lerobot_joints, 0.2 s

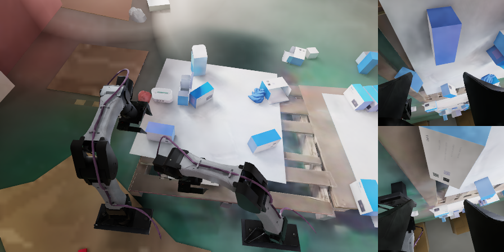R joints 71 125 107 -89 20 -12, 166 -16 204, 23 -36 -90, 97 -1 26, 86. L joints 4 101 94 -72 9 -81, 363 265 273, 20 -14 -97, 97 -10 22, 86. Camera -121 41 1025, 55 4 -84, 10 -100 2
{"right_j1.pos": 71.0, "right_j2.pos": 125.1, "right_j3.pos": 107.3, "right_j4.pos": -88.9, "right_j5.pos": 19.8, "right_j6.pos": -12.5, "right_grip.pos": 99, "left_j1.pos": 3.8, "left_j2.pos": 100.5, "left_j3.pos": 93.7, "left_j4.pos": -71.9, "left_j5.pos": 8.6, "left_j6.pos": -80.5, "left_grip.pos": 99}

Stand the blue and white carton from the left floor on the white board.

{"right_j1.pos": 70.6, "right_j2.pos": 126.1, "right_j3.pos": 107.6, "right_j4.pos": -88.6, "right_j5.pos": 19.5, "right_j6.pos": -12.9, "right_grip.pos": 100, "left_j1.pos": 3.8, "left_j2.pos": 100.5, "left_j3.pos": 93.7, "left_j4.pos": -71.9, "left_j5.pos": 8.6, "left_j6.pos": -80.5, "left_grip.pos": 100}
